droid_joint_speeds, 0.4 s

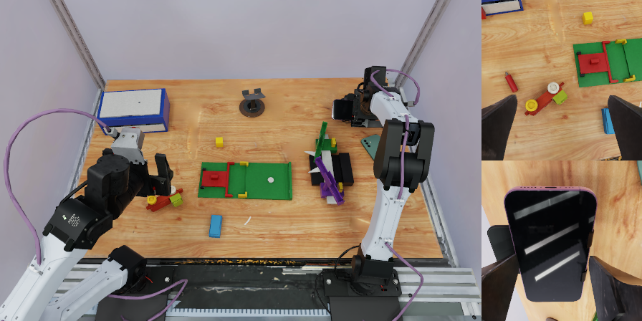R joints -7 124 98 -32 13 91, 543 -368 77, 48 -28 -83, -84 10 -53, 70. L joints -31 34 51 -45 -17 -14, 206 233 257, 87 -18 -46, -16 -98 7, 90. Camera -196 -4 958, 52 2 -85, 1 -100 -2

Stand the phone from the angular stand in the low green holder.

[0.00, 0.01, 0.02, -0.04, 0.00, 0.00, 0.67, 0.00, 0.00, 0.00, 0.00, 0.00, 0.00, 0.01]
